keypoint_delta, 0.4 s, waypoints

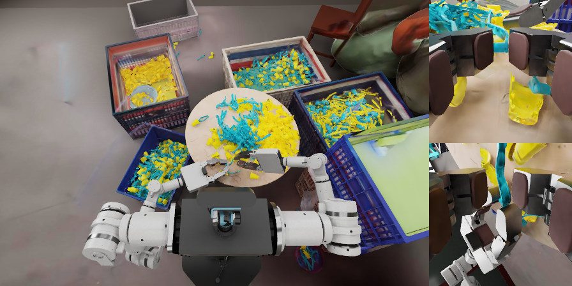R 125 1280 543, -79 56 26, 40 79 -46, 36. L 68 1309 525, 92 9 39, 39 0 -92, 22. Camera 1354, -1 89 46, 100 1 0

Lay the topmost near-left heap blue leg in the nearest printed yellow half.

R481472504535553507554540489 L500500500498500504502500496
